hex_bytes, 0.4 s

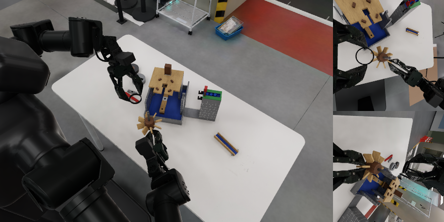R -66 883 490, -15 39 91, 89 -34 30, 6. L -138 786 604, 36 86 -37, -71 -1 -70, 52. Camera 976, -1 83 56, 100 1 0

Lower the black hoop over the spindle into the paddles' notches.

800800800800800800FFFA578267EB78C7FF89DE34
